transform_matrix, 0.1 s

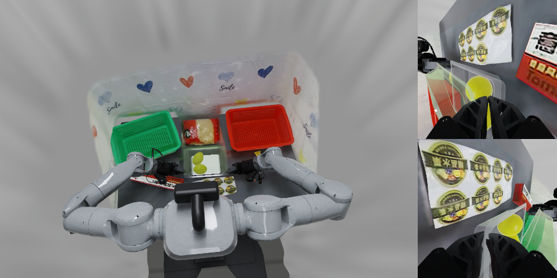R 289 -139 50, 0 84 -54, 0 54 84, 8. L 298 86 64, 1 -82 -58, -1 58 -82, 0. Camera -109 -36 1195, 46 -1 -89, -7 -100 -2
right matrix: -1.000 -0.004 0.002 0.289 0.000 0.538 0.843 -0.139 -0.004 0.843 -0.538 0.050; gripper: 0.008
left matrix: -1.000 -0.013 0.010 0.298 -0.015 0.579 -0.815 0.086 0.005 -0.815 -0.579 0.064; gripper: 0.000

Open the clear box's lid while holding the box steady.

right matrix: -1.000 0.001 -0.001 0.287 -0.001 0.544 0.839 -0.140 0.001 0.839 -0.544 0.046; gripper: 0.000
left matrix: -1.000 -0.012 0.010 0.301 -0.016 0.580 -0.814 0.079 0.004 -0.814 -0.580 0.068
